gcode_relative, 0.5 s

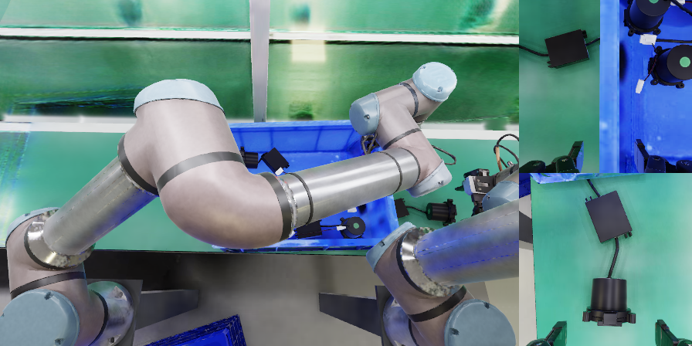R 296 -571 115, 0 1 -100, 100 -7 -1, 88. L 446 -339 151, 0 -2 -100, -4 100 -2, 55. Camera 74 -4 901, 37 1 -93, 2 -100 0

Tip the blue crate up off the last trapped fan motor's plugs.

T1 G91 G1 X0.0 Y0.0 Z0.0 A0.0 B0.0 C0.0 S87.6
T2 G91 G1 X0.0 Y0.0 Z0.0 A0.0 B0.0 C0.0 S50.6
